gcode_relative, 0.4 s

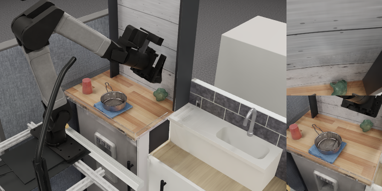R 381 -64 109, 85 -5 -52, -9 -99 -6, 64. Camera -427 -743 730, 62 56 -55, 67 -74 1

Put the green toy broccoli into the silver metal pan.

G91 G1 X7.2 Y-4.0 Z-35.8 A-0.7 B0.4 C-0.2 S64.1
